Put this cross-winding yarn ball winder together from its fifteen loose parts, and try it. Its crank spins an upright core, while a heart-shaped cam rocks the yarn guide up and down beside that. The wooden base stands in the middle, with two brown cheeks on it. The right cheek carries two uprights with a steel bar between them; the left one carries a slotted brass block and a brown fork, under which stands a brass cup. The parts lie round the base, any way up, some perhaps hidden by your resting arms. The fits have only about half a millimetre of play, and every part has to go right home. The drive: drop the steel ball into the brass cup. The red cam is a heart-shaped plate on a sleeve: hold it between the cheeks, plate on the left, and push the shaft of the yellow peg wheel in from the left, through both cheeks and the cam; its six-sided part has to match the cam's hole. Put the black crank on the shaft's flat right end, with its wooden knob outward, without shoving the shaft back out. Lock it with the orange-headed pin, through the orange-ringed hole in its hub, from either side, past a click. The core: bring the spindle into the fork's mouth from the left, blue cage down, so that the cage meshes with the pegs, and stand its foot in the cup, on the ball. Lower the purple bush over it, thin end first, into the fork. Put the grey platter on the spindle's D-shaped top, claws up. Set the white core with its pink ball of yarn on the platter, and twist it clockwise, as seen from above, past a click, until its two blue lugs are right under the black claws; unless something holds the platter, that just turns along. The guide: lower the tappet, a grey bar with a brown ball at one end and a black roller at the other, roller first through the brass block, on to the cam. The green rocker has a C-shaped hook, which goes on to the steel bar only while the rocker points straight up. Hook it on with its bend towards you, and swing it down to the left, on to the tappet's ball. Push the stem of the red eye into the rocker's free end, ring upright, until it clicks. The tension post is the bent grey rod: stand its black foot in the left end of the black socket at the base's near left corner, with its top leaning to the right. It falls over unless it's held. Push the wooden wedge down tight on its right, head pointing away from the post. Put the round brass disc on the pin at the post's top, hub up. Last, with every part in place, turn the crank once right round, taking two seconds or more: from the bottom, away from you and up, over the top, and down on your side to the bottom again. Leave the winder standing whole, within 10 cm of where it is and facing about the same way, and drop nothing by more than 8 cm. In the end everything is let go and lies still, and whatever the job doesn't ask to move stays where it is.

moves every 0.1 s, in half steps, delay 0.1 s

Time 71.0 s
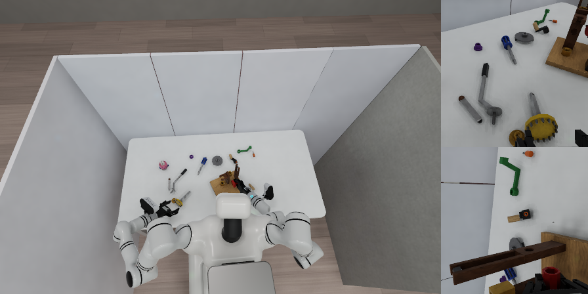C561 R528820368451549572520587455020e592758265 L442822332550568553577492437062e429751248

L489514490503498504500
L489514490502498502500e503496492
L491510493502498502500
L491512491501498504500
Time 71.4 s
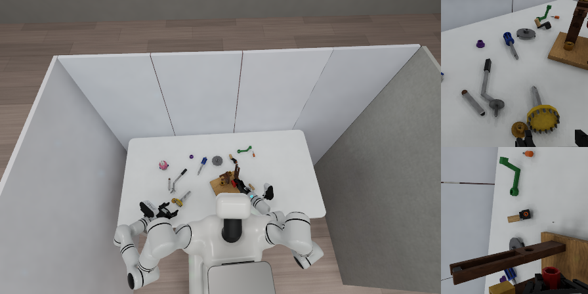C561 R528820368451549572520587455020e592758265 L440825330548569555578496437062e431751247

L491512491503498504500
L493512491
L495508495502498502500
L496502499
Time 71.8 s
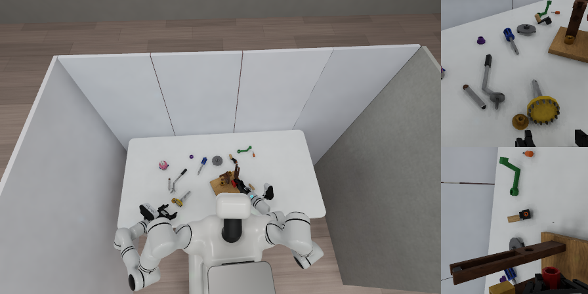C561 R528820368451549572520587455020e592758265 L438827328546569556578499437062e432751246

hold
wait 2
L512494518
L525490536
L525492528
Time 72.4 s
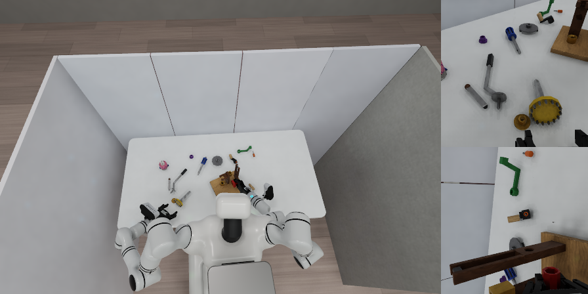C561 R528820368451549572520587455020e592758265 L439827330545569556579500438062e432751246

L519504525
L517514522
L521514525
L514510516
